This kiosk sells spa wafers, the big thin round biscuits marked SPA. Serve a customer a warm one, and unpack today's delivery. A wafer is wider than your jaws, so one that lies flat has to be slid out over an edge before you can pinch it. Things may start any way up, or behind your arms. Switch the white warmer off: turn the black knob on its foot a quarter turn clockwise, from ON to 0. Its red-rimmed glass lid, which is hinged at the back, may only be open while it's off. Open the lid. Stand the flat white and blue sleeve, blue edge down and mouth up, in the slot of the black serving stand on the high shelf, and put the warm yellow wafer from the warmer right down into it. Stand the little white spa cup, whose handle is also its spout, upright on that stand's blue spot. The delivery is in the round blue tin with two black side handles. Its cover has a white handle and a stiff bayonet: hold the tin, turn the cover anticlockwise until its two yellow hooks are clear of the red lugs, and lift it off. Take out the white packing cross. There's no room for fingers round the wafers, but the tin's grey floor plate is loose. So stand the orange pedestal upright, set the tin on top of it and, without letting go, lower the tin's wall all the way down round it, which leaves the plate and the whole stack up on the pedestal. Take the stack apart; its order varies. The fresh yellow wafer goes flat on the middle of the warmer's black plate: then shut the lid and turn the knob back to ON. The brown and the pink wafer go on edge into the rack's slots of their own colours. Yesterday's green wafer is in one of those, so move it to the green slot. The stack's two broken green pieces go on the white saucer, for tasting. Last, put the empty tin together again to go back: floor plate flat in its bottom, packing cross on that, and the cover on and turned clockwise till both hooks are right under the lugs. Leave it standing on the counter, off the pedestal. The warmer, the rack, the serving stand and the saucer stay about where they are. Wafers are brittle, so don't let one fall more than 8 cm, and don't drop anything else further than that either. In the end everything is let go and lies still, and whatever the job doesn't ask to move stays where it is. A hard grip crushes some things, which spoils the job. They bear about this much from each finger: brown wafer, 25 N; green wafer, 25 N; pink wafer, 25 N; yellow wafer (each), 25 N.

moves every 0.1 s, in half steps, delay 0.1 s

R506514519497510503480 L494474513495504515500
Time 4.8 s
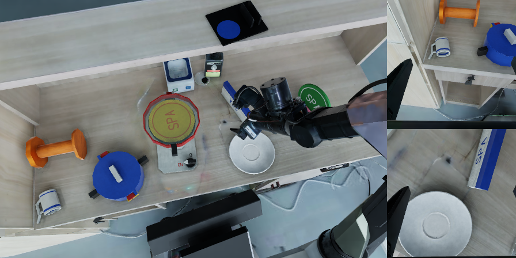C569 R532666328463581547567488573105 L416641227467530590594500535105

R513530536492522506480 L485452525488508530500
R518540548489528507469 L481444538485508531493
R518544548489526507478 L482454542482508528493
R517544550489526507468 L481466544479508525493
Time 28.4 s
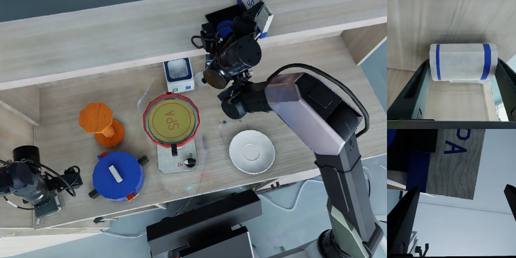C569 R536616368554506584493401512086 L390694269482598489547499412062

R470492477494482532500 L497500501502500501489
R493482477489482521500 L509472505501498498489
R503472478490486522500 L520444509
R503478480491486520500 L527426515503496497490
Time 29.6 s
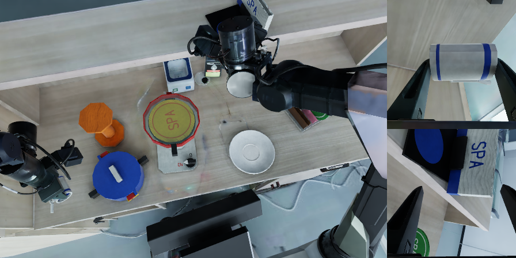C569 R525616358509541591539415534078 L406676278506599488563487423062

R499490478490482530495 L549472536501484479490
R503492480490484530495 L549472536501482479490
R501492479489482532500 L547474535499482478490
R501494479489482532500 L548474533499484478490
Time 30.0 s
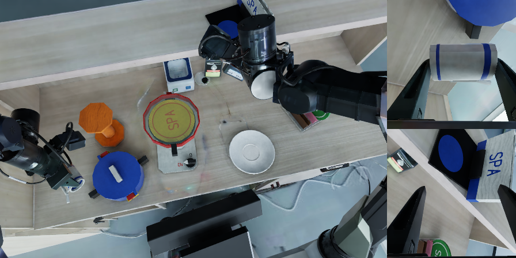C569 R522616353485548586551429549072 L416670285523597491570477432062

R500492481492482531500 L548474533501482479490
R500492481492484531500 L550472534501482479490
R500494481491484533500 L550472534501484479490
R500494481491482533493 L549474536501484479490
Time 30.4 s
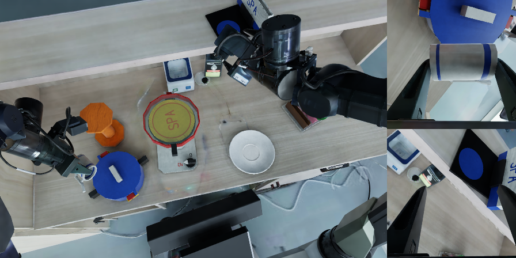C569 R519616348462549578558447562071 L425665291539592495574466442062

R502496482490484530493 L550474534501482479490
R500494481490484530494 L550474534501482479490
R498494480491482533500 L551472532501482477490
R500496481491482533500 L550472534501482477490
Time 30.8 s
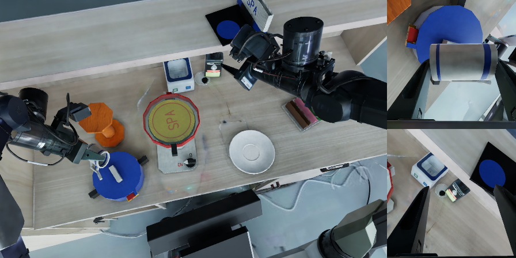C569 R517615343437542565558470576063 L436659298555583502575452454062

R499500483490484530500 L548474533501484479490
R499500483490484530500 L550474534501484479490
R498500482490482530500 L550472534501482479490
R498502482490484530494 L550472534503482480490
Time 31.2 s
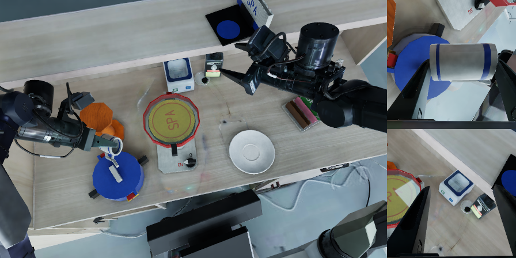C569 R515614340422531554553488584063 L444654304565575509573442463062

R497504484490484530494 L551472532503484478490
R499508491494490517500 L551470530501484477490
R504512501 L551470530501484479490
R501506503 L551470530501484479490
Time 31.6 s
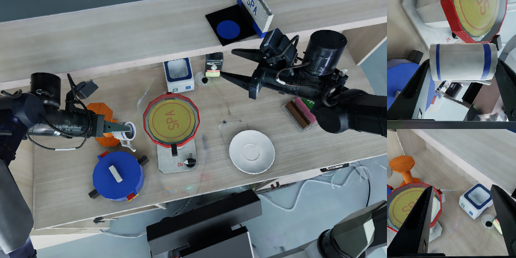C569 R514614336413520544545500589057 L453648311574564519567431473062

L551470530503484478490
L549470529503482478490
L550470527501484477490
L552470526501484477490
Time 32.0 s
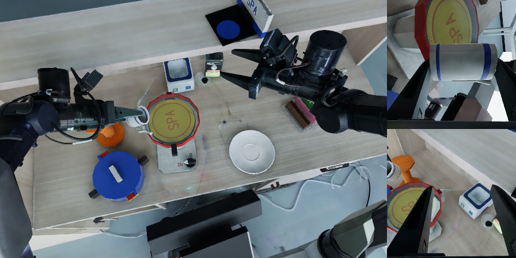C569 R514614337413520545545500589057 L463643318580552530559421482062

L554470529503484480490
L552470526503484480490
L552470528503484478490
L552472528503484478490
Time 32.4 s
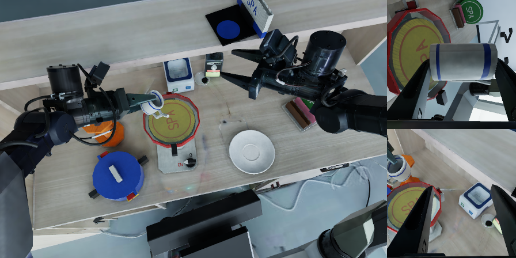C569 R514614337413520545546500589057 L472636325582539541547413489062

L552474526501482479490
L552472526501482479490
L552472526503484480490
L552472528503484480490
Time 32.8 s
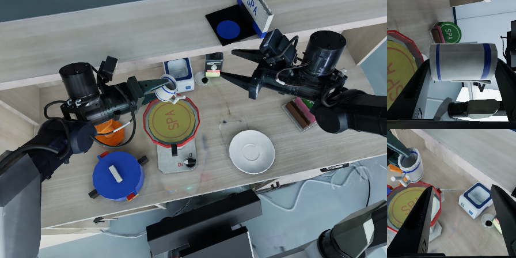C569 R514614337413520545546500589057 L481630331580526553534406494062

L554476529501484477490
L554476529501484477490
L554474529501484479490
L535482516502492488490
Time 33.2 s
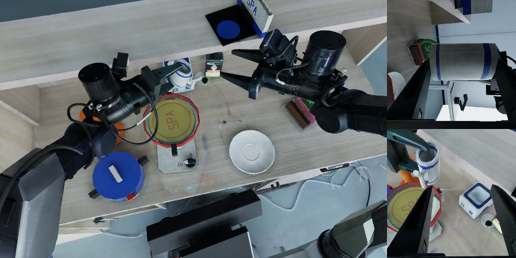C569 R514614337413520545546500589057 L490625338576515564520402499062

L532480513504492489490
L530476518503488486490
L532476517503490486490
L527488507501496492490
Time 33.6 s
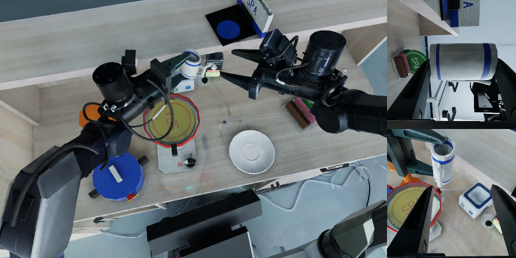C569 R514614337413520545546500589057 L495622342571508570512401499062

L521490507501496492490
L518488510501494492490
L520484509503496492490
L519486506503496492490
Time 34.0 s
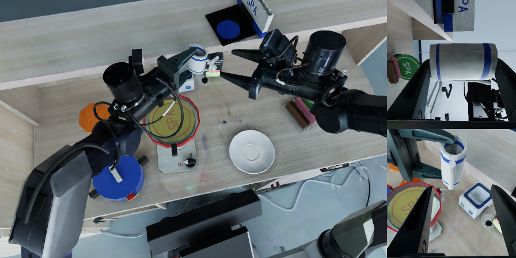C569 R514614337413520545546500589057 L498620344569504573507400500062

L517488506503496492490
L517490506500496494490
L517490506500496494490
L514490503
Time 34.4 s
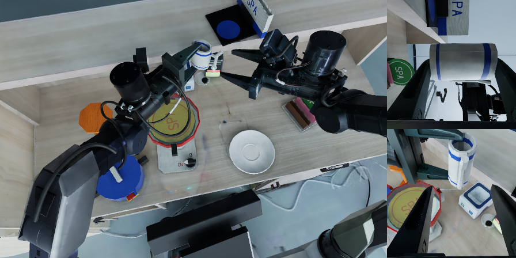C569 R514614337413520545546500589057 L501619346566501575503400499062

L509494499
L505498497
L504498499
L504498499
L505498497
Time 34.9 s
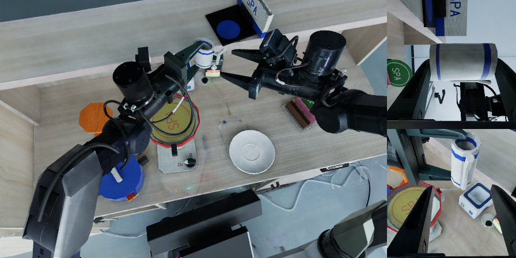C569 R514614337413520545546500589057 L502618346566500575501400499062

L503498497
hold
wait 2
R483504513
R465508524
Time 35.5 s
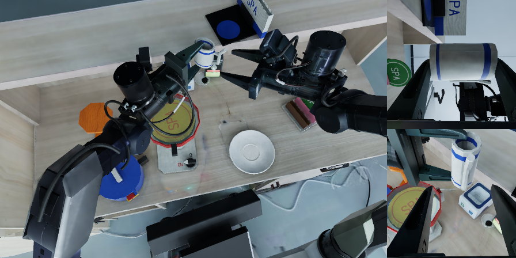C569 R514614337413520545546500589057 L502618346566500575501400499062

R470508520
R470508515497500501500
R471504518
R467504516
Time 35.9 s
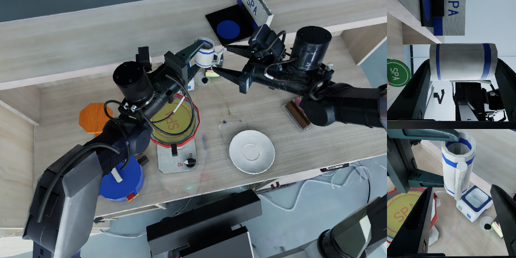C569 R510616342414520546548501588057 L502617346566500575501400499062

R477504511
R480504508499498502495
R481502506499500502495
R481502506
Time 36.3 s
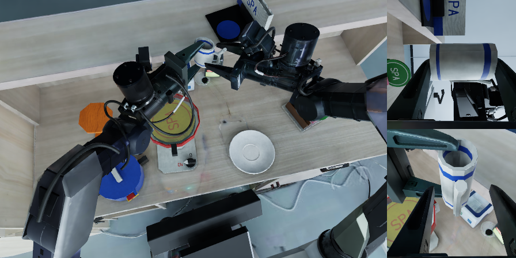C569 R506617344414520546548501588054 L502617346566500575501400499062

R481500506
R483498507
R483500507
R486500504
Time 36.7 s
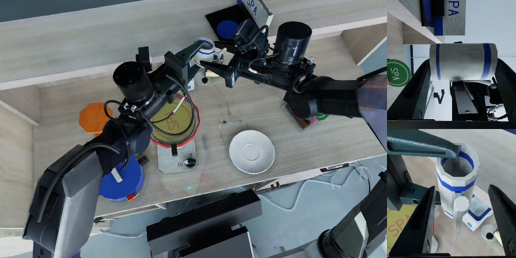C569 R503617346414520547548501588052 L502617346566500575501400499062

R491500501500498500486
R494498498500498500486
R496498499500500500492
R497496501
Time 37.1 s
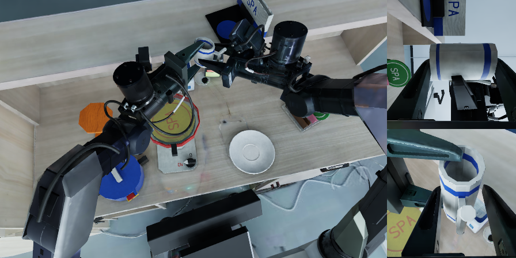C569 R502618346413520545547502588040 L502618346566500575501400499062

R499496502
hold
hold
R500498500502500501485
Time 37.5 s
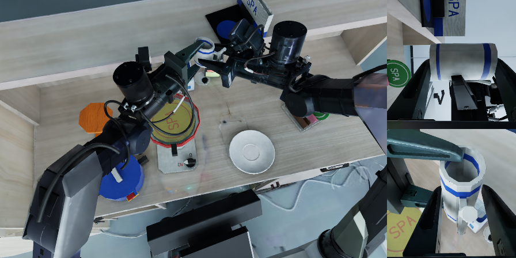C569 R502618346413520546547502588039 L502617346565500576501400499062

R500498500502500501485
R500498500500500500491
R500500500500500500491
R500500500500500500491
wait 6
L502500501500500500514
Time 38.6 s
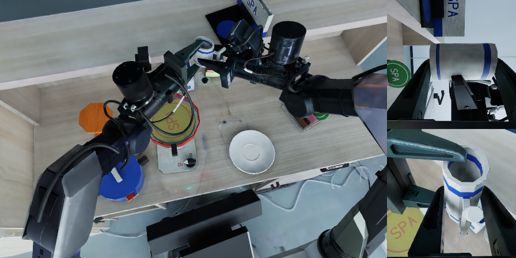C569 R501618345413520545546502589034 L502617346565500576501400499062

L502500501500500500506
hold
L495502503
L494502504
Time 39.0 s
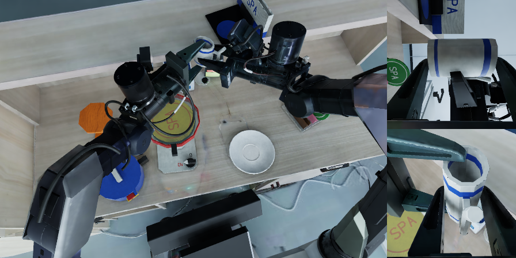C569 R501618345413520546547502588034 L503617345566499575501400499068

L494502504
L495502503
L497502501500500500516
L500500500500500500516
L500500500500500500509
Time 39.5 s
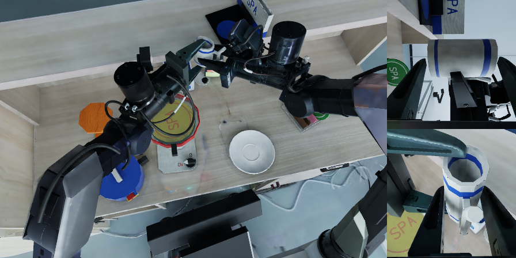C569 R501618345413520546547502588034 L503617345566499575501400499079

hold
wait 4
L483500482
L466500463
R516494516502512501490 L456508456496498505500
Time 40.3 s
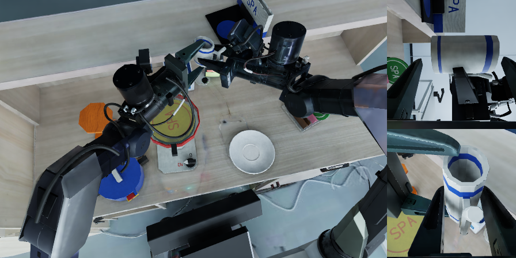C569 R501618345413520546547502588034 L501618343566500575501400499083

R533488534504524501490 L455514458492498512500
R540488543506530502490 L458528461485500518496
R540490543506532502490 L458536463482500523500
R536494544502534501490 L459540465481500525494
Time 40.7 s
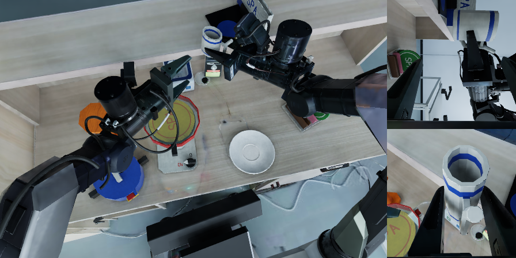C569 R507616353422518560561500579034 L493621335566511575510401506081

R531498546499536502490 L461540466484500524500
R528502549499536502490 L459538465484498524495
R523506550500534500490 L459540465481498525500
R519512551498532499490 L460538463481500525495
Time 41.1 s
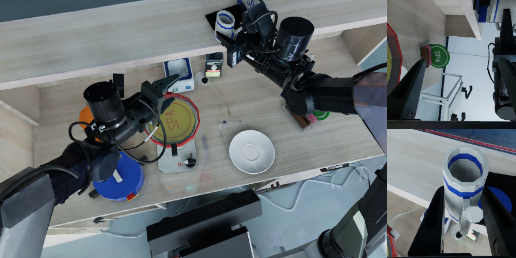C569 R514615363441517579580500560034 L486630328562531572526405518075

R516514552497532501490 L460538463481500525500
R514518553494532498490 L459540465481500525494
R511520554492530497490 L461538466482500523500
R502514532496516499490 L459538465482498523495
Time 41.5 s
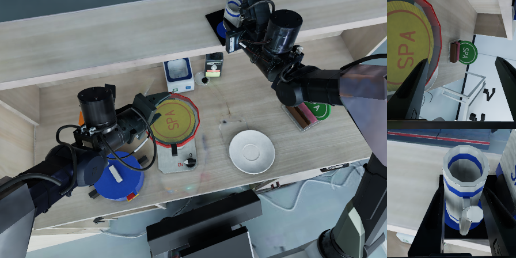C569 R519617374462520590592500539034 L478638321555550567542414530069

R494508511 L460538463483500526500
R496506501 L460538463483500526495
R496500499 L461538464482500523500
L461538464482500523494
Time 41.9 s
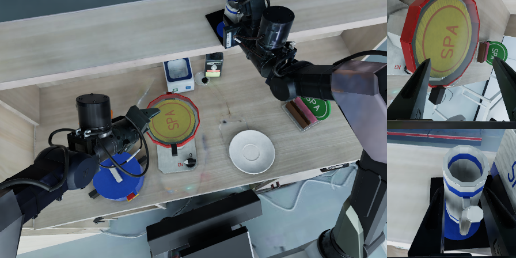C569 R520619377466521592594500534034 L471645314544567560556427540063

L460538463481500525500
L460540463481500525495
L461538464482500523500
L461538464482500523495
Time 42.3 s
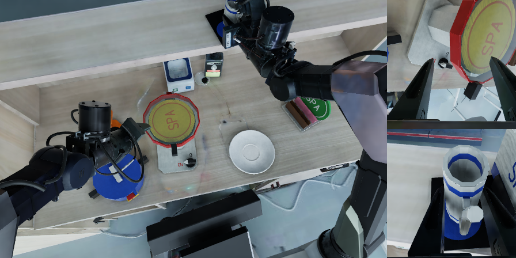C569 R519619377466521592594500535034 L463653307531580551567444549057

L462540462481500525500
L461540464481500525494
L462540462481502525500
L460542461481502525494
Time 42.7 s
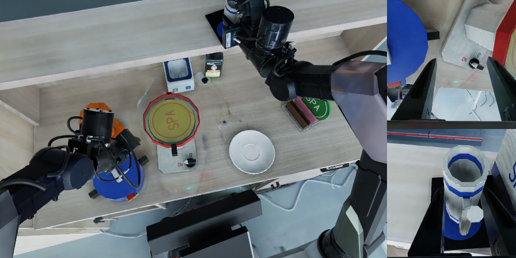C569 R519619377466521592594500535034 L455660300516590541575462555051

L460542461479500525500
L477528475487500515500
L480524478490502511500
L476524477489502515500
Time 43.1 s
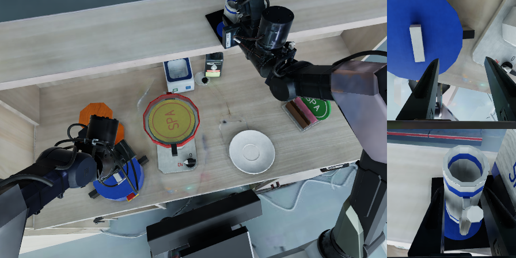C569 R519619377466521592594500535034 L449667294503595530578479558046

L474524477487500515500
L486518485490500509500
L487514487493500508494
L487514487493500508494
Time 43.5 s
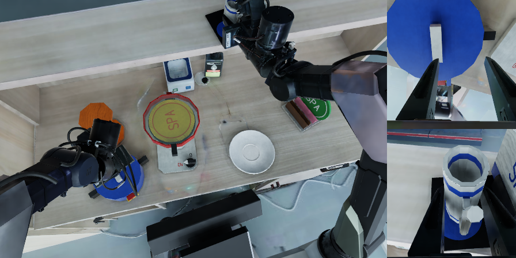C569 R519619377466521592594500535034 L445670291495597525580489559045

L487514487493502508500
L489514488494502506500
L489512488494500506500
L487512487494500506500
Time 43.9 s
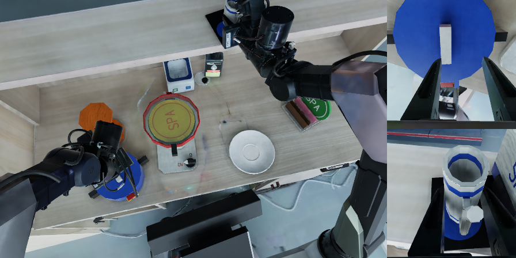C569 R519619377466521592594500535034 L444672289491597521580494560041

L487512487494500506500
L491510490496500505500
L496506494
L497504497
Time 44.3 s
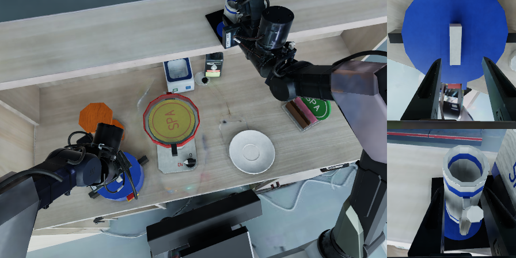C569 R519619377466521592594500535034 L442674287488597519580499560041

hold
hold
R499512496500498500490 L491520501499502502492
R498524493500494500490 L487538502499502502492
R498534493496494499490 L487550502497500501494
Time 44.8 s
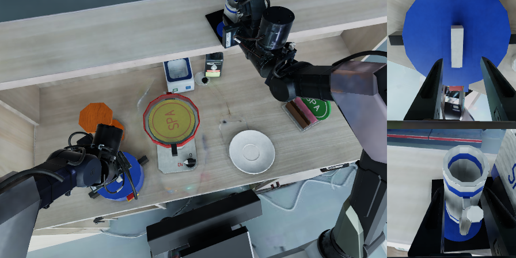C569 R519618376465519592594501535034 L441676288487597519581499559036

R501536496 L491548503
R503520499498500499514 L497528503498500499483
R503512499498500499505 L498510499501500498484
R503506499 L499500502501500498491
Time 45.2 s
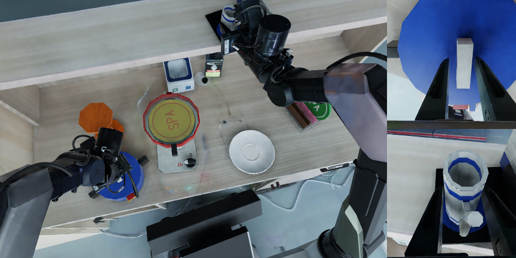C569 R518623375463520591593501537039 L439683288486598517580501559022

R503506499
R503506499
R503506499
R500504500
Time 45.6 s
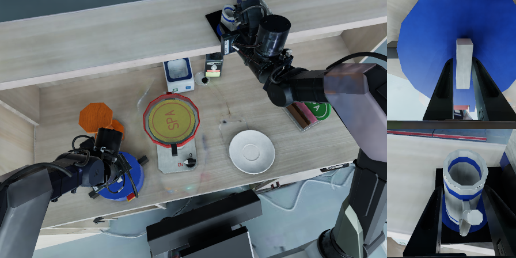C569 R518623375463520591593501537038 L439684288487598518580500560017

R500502500500500500514 L500500500500500500483
R500502500500500500514 L500500500500500500483
R500502500500500500508 L500500500500500500487
L500500500500500500487
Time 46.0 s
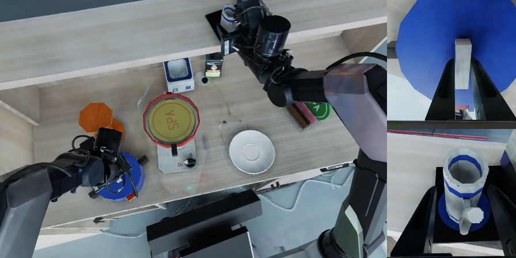C569 R518623375463521591593501538051 L439683288487598518580500559014

L500500500500500500487
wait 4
R509492480 L500486500500508500490
R517480457 L500474500500516500490
R523468444 L502476501502526501490
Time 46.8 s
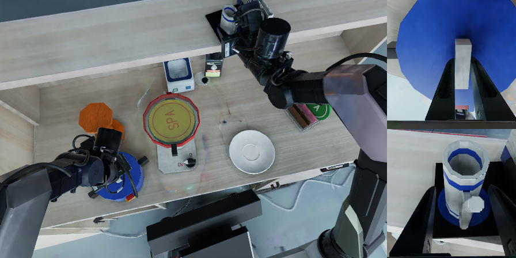C569 R519625373463522590593501537052 L439683287488598517583501556014

R525454445 L503480509506534500490
R515468444502496501500 L503486511507536498490
R508480444501494498500 L501490509505536497490
R493502445499490497500 L501490509505534497490
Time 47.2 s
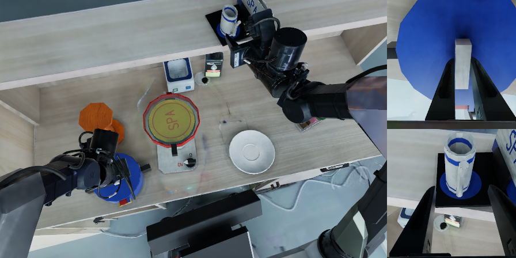C569 R523621363462523590592500539052 L440682287492598518594502533014

R484516448499488497500 L501488511505534497490
R477528450497484495500 L503486511507536498490
R477532450497484495500 L501486511506536500490
R477528450497486495496 L503488511506536500490
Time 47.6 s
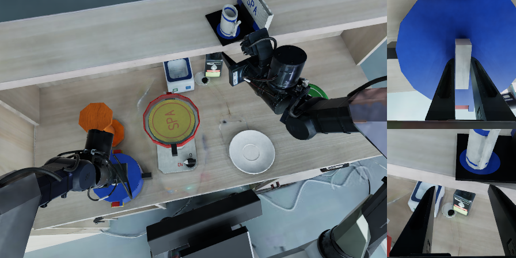C569 R520625354456525586589498546052 L440682287498598519600501506014

R477528450496484494500 L503488509505536497490
R477528450496484494500 L503488511505536497490
R478528453497486495500 L501488511505536497490
R477530450497486495500 L501486511505534497490
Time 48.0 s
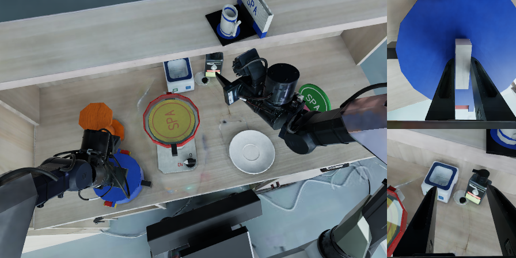C569 R515632344448530580583496555049 L440682287504598519597501477014

R477532450496486494500 L501488511507534498490
R477536450494486494500 L503488511507536498490
R477536450494486494500 L503488511504536499490
R477536448493486496495 L503500511504522499490
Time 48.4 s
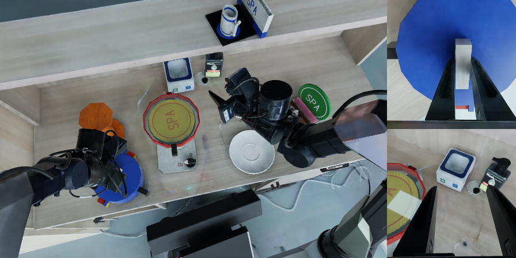C569 R511637335442533574578496563049 L440682287509598517588500452014

R477536448495486496495 L503516511505508497490
R477536448493488496500 L501512509
R477538448492488493500 L501502504
R479536449494488494500 L501500504
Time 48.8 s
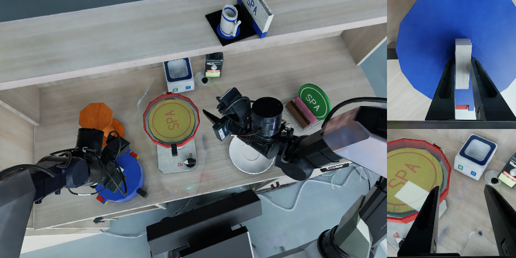C569 R507644325437538567572496570044 L440683288511598518584500446014

R481536449493490496500 L500498506
R481538449491490495500 L500498506
R479536449491490495500 L500500506
R479536449493490496495 L500500506
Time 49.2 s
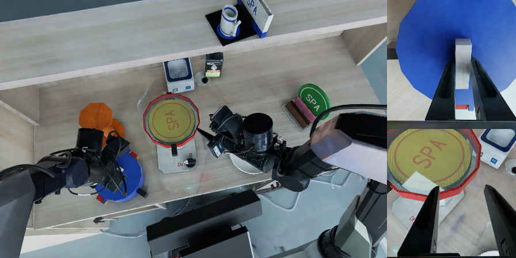C569 R503651315433543561567498575044 L440683288511598518584500446014

R477538448493490496495 L501500504
R477540450491492495500
R474540451493492496500
R474538453496492494500
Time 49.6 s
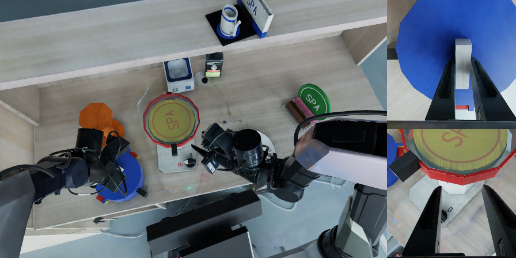C569 R498657306431547555562500578039 L440683289511598518584500446014

R474542453494492494500
R469540454493492496500
R466540457495494496500
R463538458497494497500
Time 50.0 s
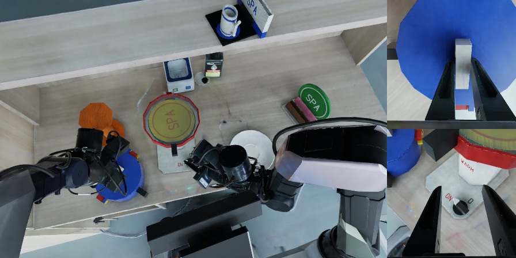C569 R493664297430552549558502581039 L440683289511598519584501446014

R461538459
R460538461499496497500
R460540463
R456538466
